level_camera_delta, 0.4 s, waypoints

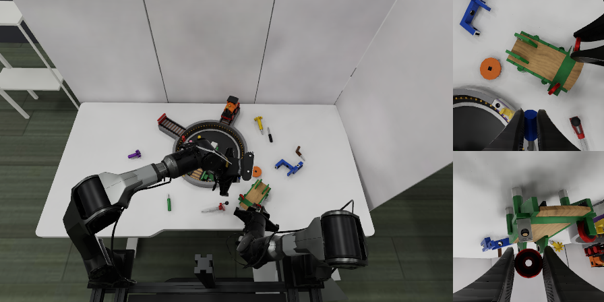R 126 852 276, 19 65 74, -92 -14 36, 23. L 51 758 345, 42 90 12, -14 19 -97, 10. Camera 939, 2 86 51, 100 -3 0

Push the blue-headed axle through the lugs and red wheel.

R500500500500500500477 L519494499488484494490
